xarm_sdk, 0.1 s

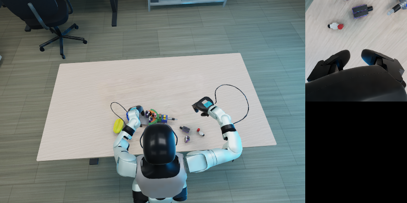R 299 -248 174, 0 1 -100, 70 71 0, 21, tips -11 68 125, -10 96 123, -47 42 56. L 319 92 63, -38 -36 -85, 92 -14 -36, 85, tips 18 30 126, 19 129 131, 46 40 54. Camera -112 27 1105, 47 -1 -88, -5 -100 -2
right.set_servo_cartesian([299.1, -247.6, 173.7, 180.0, -0.4, 135.5])
right.set_gripper_position(184)
right.move_thumb(-10.6, 67.9, 125.2)
right.move_index(-9.8, 95.7, 123.2)
right.move_middle(-46.9, 42.4, 55.7)
left.set_servo_cartesian([319.3, 91.9, 62.7, -157.1, 22.7, 90.9])
left.set_gripper_position(764)
left.move_thumb(17.5, 30.0, 125.7)
left.move_index(19.0, 129.0, 131.2)
left.move_middle(45.8, 39.6, 54.2)

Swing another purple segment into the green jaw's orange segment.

right.set_servo_cartesian([299.0, -247.4, 173.5, 179.9, -0.5, 135.5])
right.set_gripper_position(224)
right.move_thumb(-10.5, 68.5, 125.1)
right.move_index(-9.7, 95.5, 123.2)
right.move_middle(-46.9, 42.4, 55.5)
left.set_servo_cartesian([319.1, 86.6, 62.1, -157.1, 22.7, 90.8])
left.set_gripper_position(817)
left.move_thumb(17.4, 30.6, 125.9)
left.move_index(18.9, 128.3, 131.3)
